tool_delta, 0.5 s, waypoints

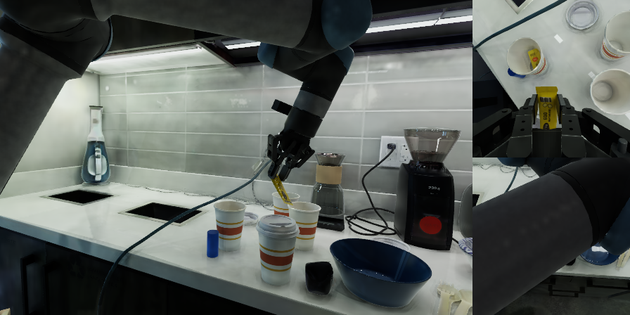R 107 89 579, -35 92 18, 86 23 46, 24. Camera 308, 0 10 100, 100 -3 0

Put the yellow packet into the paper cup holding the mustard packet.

R527478511500505475477
